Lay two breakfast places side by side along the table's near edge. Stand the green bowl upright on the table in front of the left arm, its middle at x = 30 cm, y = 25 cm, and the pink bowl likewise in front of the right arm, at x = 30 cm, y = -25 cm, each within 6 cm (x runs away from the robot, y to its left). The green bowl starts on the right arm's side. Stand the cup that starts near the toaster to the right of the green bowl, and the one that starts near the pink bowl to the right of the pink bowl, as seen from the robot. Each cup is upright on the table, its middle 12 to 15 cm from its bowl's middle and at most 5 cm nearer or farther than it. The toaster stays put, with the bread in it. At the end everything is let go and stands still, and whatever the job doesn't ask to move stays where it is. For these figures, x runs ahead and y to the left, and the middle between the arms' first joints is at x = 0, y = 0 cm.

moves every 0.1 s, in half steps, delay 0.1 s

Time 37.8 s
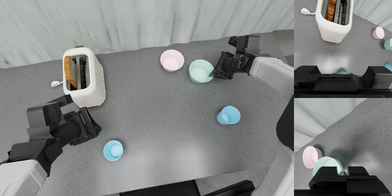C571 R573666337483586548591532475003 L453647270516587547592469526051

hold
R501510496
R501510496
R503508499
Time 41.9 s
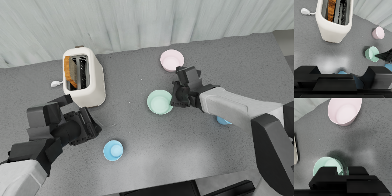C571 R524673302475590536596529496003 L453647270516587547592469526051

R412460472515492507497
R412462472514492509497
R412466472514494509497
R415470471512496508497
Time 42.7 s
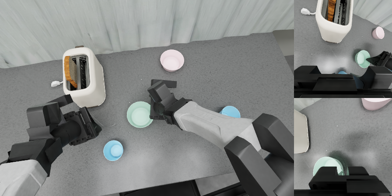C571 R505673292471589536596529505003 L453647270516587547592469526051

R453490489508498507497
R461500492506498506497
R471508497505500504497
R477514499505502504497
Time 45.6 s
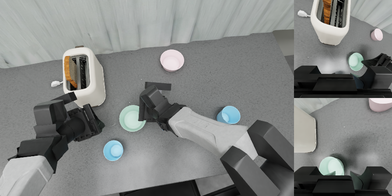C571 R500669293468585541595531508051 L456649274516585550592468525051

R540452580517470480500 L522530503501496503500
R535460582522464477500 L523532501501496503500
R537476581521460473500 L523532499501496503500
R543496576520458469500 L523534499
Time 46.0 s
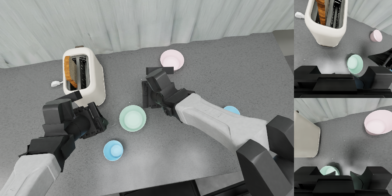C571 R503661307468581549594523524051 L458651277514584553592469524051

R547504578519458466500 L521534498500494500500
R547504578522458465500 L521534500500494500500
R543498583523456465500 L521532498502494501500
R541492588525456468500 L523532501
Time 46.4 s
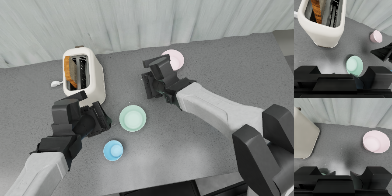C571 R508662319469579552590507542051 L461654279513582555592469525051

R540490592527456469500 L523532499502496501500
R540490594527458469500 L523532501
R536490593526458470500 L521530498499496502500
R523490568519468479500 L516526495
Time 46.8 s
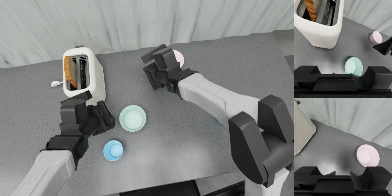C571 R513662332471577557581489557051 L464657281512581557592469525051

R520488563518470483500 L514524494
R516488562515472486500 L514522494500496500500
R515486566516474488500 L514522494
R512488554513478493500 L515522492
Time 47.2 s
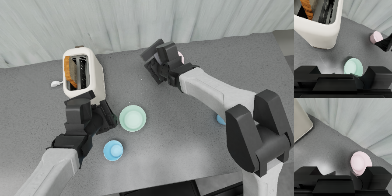C571 R516662340471575560574478564051 L465658283511580559592469525051

R512488543508482494500 L512522489
R504490539508482496500 L511524487
R503490539508484496500 L511522485
R504492533505484497500 L511520485
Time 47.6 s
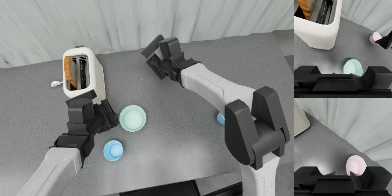C571 R517661345470573561570473566051 L465659283511580559591468525051

R507494532505486497500 L512520487
R509494530503488497500 L512520487
R509494530503488497500 L511520487
R506494527503488499500 L510518488
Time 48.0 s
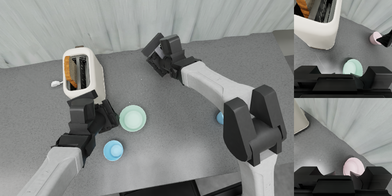C571 R518661349470572562567470567051 L466660283511580559591469526051

R505496516501490498500 L510514488
R505498510498490499500 L510514488
R504498508498492499500 L508512488
R504498508498492499500 L508512488
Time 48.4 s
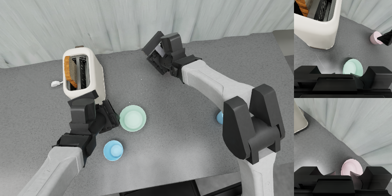C571 R518661350469571563566469568051 L466660283511580559591469526051

R504498508498492499500 L506512487
R505500506496494499500 L504512489
R504504499496496499500 L501512490
R504508495 L500506494
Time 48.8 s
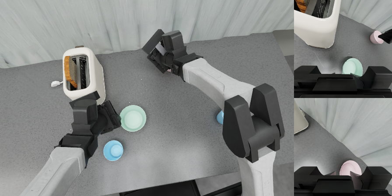C571 R518659352467571563565468569051 L467661282511581558591469526051

R501510490
R500508492
R500506494
R501504496
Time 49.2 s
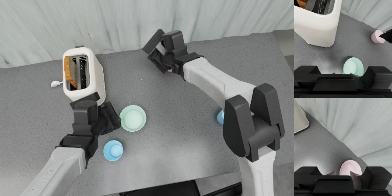C571 R519660351467572561564469571051 L467662282511581557591469527051

R499504497
R501504498
R501504498
R501504498
R501504498
hold
hold
R501504498
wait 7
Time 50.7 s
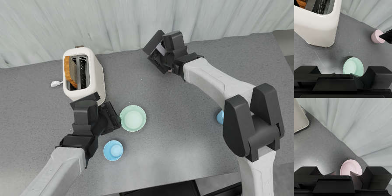C571 R519661351467572561564469571051 L467662282511581557591469527051

hold
R503514499 L507518504
R507532498 L512536508
R508546500 L516552509
R505544512 L515562507
R502532520507500504500 L511558506
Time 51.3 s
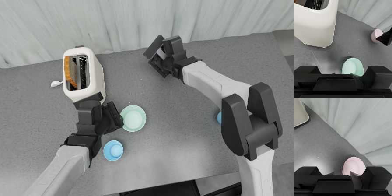C571 R520669348468575558563471572051 L470667283512581557592469525051

R500510525509500505500 L506540508
R500498527511500506500 L505530512
R499494529511500506500 L505526512
R500496527511500506500 L505530510
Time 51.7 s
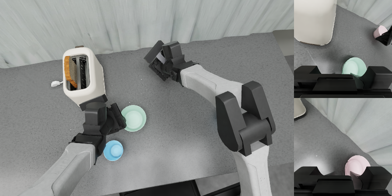C571 R521673348469575558564471572051 L471671283511581558592469525051

R500498525509500505500 L504532508
R500498525509500505500 L504530508
R498496527511498506500 L503526509
R498492527511498506500 L503522509
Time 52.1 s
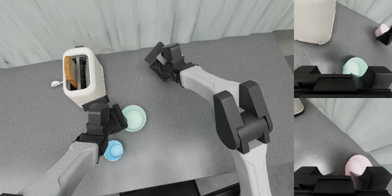C571 R521677348469576558564472572051 L472674283511581557592469526051

R496486526511498506500 L503518509
R497484524509498505500 L501514509
R497482524509498505500 L500510508
R495482523509498505500 L498510508
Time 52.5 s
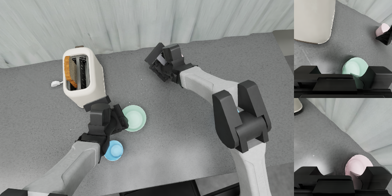C571 R521677349469575558564471571051 L472675284511581557592469526051

R495480523509498505500 L498510508
R495478523509498505500 L498510506
R495478523509498505500 L498508506
R496480520510498503500 L500502508
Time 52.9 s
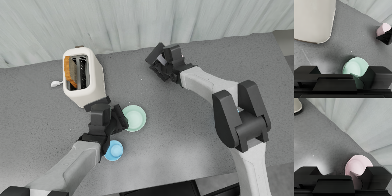C571 R521677350468574559564471571051 L472677283511582557591469526051

R495482517508498502500 L499496510
R494486513 L501494511
R496490507 L501492511
R497494501 L500494508
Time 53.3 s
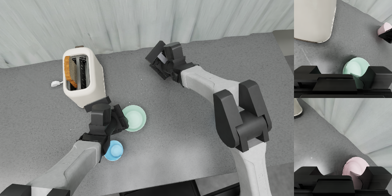C571 R521675352467572561564470571051 L472677284511581557591469527051

R501502496 L499498504
R501502496
R501502496
R501502496
R501502496
R501502496
R501502496
R501502496
R501502496
R501502496
R501502496
R501502496
R501502496
R501502496498500499460 L501500498502500501460
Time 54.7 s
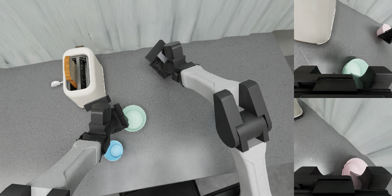C571 R521675352467572561564469571051 L472677285511581558591469527051

R501502496498500499460 L501500498500500500460
R501502496498500499462 L501500498500500500462
R501502496498500499484 L501502498500500500484
hold
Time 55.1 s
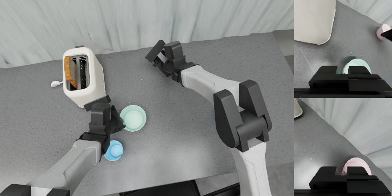C571 R521675352467572561564469571003 L472677285511581558591469526003

R501502496
R501502496
R501484496 L495478496
R501464496 L491456495
R504442489 L475438492
R504418480 L464418489
R504414480 L466426494
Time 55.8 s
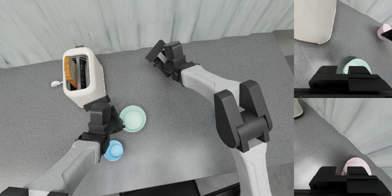C571 R522674350467574559563471572003 L471673284510581557591470528003

R502416488 L477446495
R497428495508502502497 L495472488
R498442493506502502497 L503484484496506499497
R499450489 L504482487498506499497
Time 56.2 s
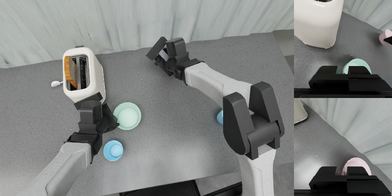C571 R522667348467574559563471572003 L467669285508581559591470529003

R503448490506502502497 L504480489498506499497
R501444496508502502497 L505480491
R497442503510502503497 L504482495
R495444509509502505497 L503490499
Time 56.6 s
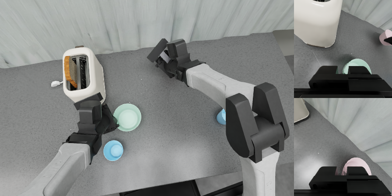C571 R523667346468575558563472572003 L467667284509581558591470527003

R495450509510502503497
R495452509510502503497 L499504497
R495452509510502503497 L499504497
R495456509508502502497
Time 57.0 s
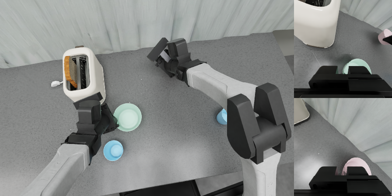C571 R523665346468574559563471572003 L468666284510581558592470526003

R496468507506502502497
R497488503
hold
R499508497
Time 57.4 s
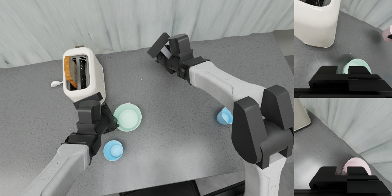C571 R523660347467572561564469571003 L468666284510581558592470526003

R499508497
R499508497
R501508498
R500508500
R502508501
R502506501
R502506501
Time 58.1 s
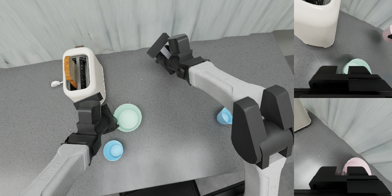C571 R522660347467572561564470571003 L468666283510581558592470526003

R502506501
R500506500
R500506500
R500506500
R500506500
R500506500
R500506500
R500506500
R507508477 L477500499
R512510456500502500497 L455502496500496500497
R520510431500506500497 L433502492500494500497
R518486428505508504497 L428500490
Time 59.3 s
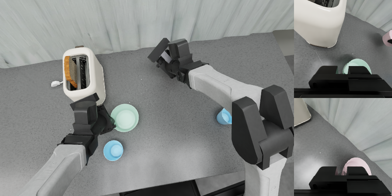C571 R526669338470578555564473572003 L461668282508582557590470531003

R509448446518508508497 L430494489504498499497
R503428463528510511497 L434490490506500500497
R504428468530510511497 L437486487506500500497
R507442464526512510497 L437482487508500500497
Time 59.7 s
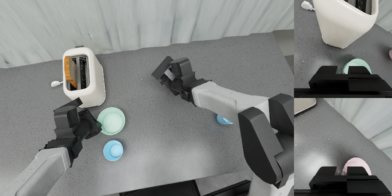C571 R529669324473579555566473571003 L448670278505583555588471537003

R511454457522512509497 L438478483510500501497
R513460452520514508497 L440478477510498501497
R512460449520514510497 L444480470508498500497
R511460451520514510497 L448482467508498500497
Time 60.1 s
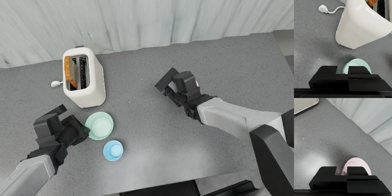C571 R533669311477579557569472567003 L437670272502583555586470541003

R511460453520514510497 L454482460508500500497
R511462453520514510497 L457484455510500501497
R512464449520514508497 L465484451510500503497
R512468447518514508497 L467484450510498503497
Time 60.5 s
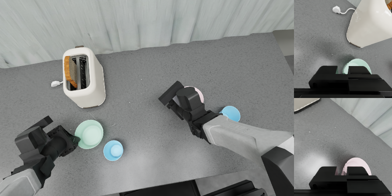C571 R536669298480578560572471563003 L429670262500583555584470546003

R512472447518514510497 L474482450510498503497
R514474448518514510497 L477482447510498503497
R514478448518514510497 L484486445510500503497
R514482448516514509497 L488488444510500503497
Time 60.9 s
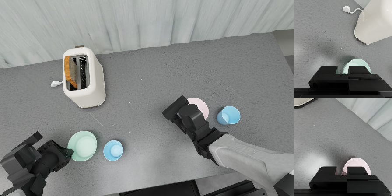C571 R540669285483577561575469559003 L425670250497583556581470550003

R506480473516510509497 L493490468508504502497
R504484480515510511497 L495496477507504504497
R503488484515510511497 L495500484509504505497
R503492478515508511497 L495506475508504502497
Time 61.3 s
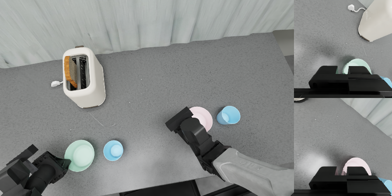C571 R543671278486577563577469556003 L424671242495583556580470551003

R500490485513506511497 L495502482508504502497
R496490499513504511497 L494502500509504505497
R491490510515504511497 L494504511509506505497
R490494512515502511497 L496508513509506505497
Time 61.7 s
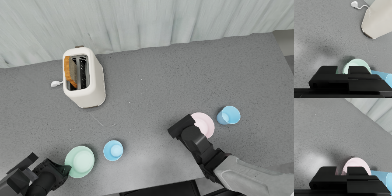C571 R544672274486576564578469554003 L424673238495582557580469552003

R494502506512502508497 L497514510506506502497
R497510501508502507497 L499520502
R498510499507502504497 L503524499
R498510499508502507497 L503522499
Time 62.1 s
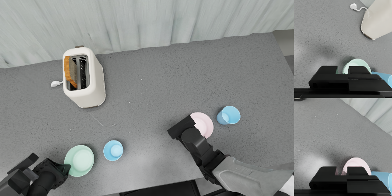C571 R544674274486575565579469553003 L423675239494581558580469551003

R497504501508502507497 L504516501
R497500501506502506497 L501510503
L501506504
L503506505
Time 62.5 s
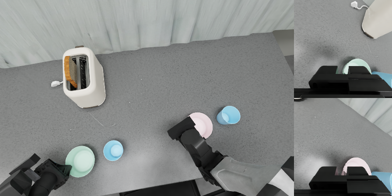C571 R543675274486573567579468552003 L423676238494581558581469550003

L503506503
L506506502
L504506501
L501502503
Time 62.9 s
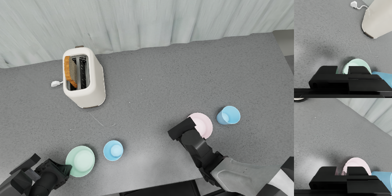C571 R543675274485572568580469551003 L423677238495581559581469550003

hold
hold
hold
R500498500500498500540 L500500500500498500540
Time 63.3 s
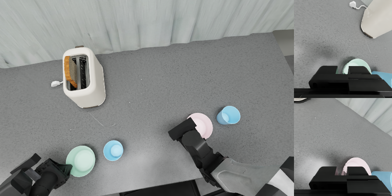C571 R543675274485572568580469551003 L423677239496580559581468549003

R500498500500498500540 L500500500500498500540
R498484493500498500540 L495486494500498500540
R496470486500498500540 L492470491500498500540
R497442476500500500524 L491442482500498500524
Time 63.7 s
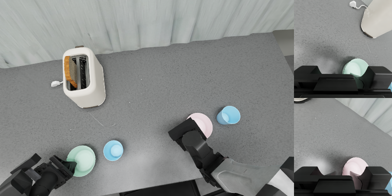C571 R543674274484571568580469552060 L423677238496581559581468549059

R502426467499502497514 L492416479499500502515
R518416455495504494500 L498398472
R534422444489504488500 L509394463
R546424441486506485500 L518398455495502494500
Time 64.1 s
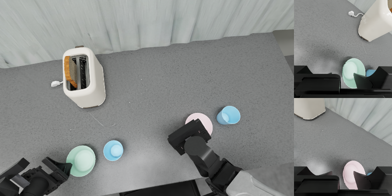C571 R539658271478566572581471551075 L421662236492579561582470549074

R548424442484506484500 L528402450492502493500
R545432449484506484500 L532418451490502491500
R544442453486504485500 L533430456490502491500
R542470461486504483500 L528458465492502491500
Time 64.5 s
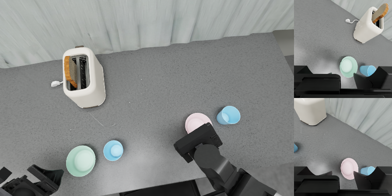C571 R542645266479566572581471551075 L422648231492578562582470549074

R535490469486504483500 L521478473492502493500
R526498479490504486500 L516488484494502494500
R518494489494504492500 L507486490
R510488495497502495500 L503484497
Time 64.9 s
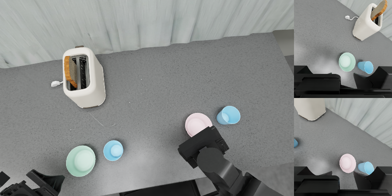C571 R545645262483571568580469552075 L425647228496581558581469549074

R507486498 L498482499
R504486499 L497484501
R504490499 L497486501
R504496499 L499492502
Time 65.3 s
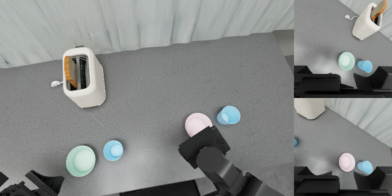C571 R546644262484571568580468552075 L425645228496581559581469549074

hold
hold
hold
hold
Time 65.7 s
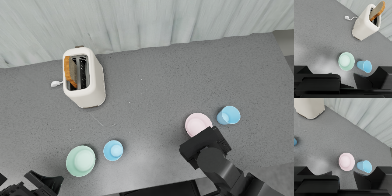C571 R546644262485572568579468552075 L425645228496581559581469549074

hold
hold
hold
hold
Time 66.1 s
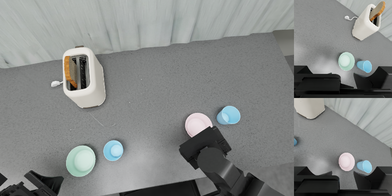C571 R546644262485572568579468552075 L425645228496581559581469549074

hold
hold
hold
hold
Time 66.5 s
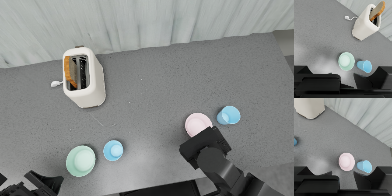C571 R546644262485572568579468552075 L425645228496581559581469549074

hold
hold
hold
hold
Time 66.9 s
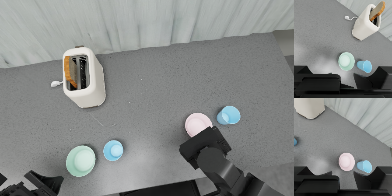C571 R546644262485572568579468552075 L425645228496581559581469549074

done
